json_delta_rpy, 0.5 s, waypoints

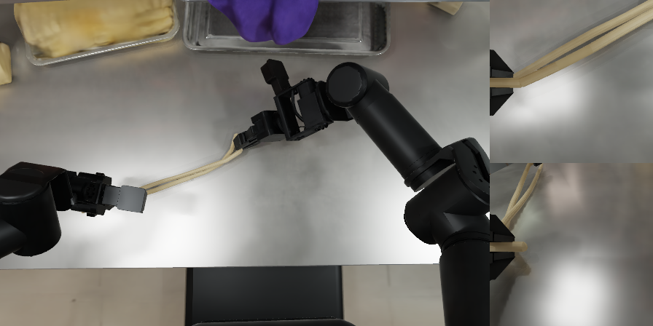R 401 49 34, -20 69 -69, 19 -67 -72, 10. L 272 346 42, 0 0 -100, -99 15 0, 10. Camera 193 2 917, 18 4 -98, 0 -100 -4

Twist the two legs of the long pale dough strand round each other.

{"right": {"position": {"x": -3.3, "y": 7.3, "z": 1.2}, "rotation": {"roll": 0.4, "pitch": -0.1, "yaw": 0.0}, "grip": 0.07}, "left": {"position": {"x": -3.6, "y": 7.0, "z": -14.3}, "rotation": {"roll": -0.2, "pitch": 0.2, "yaw": 1.4}, "grip": 0.07}}
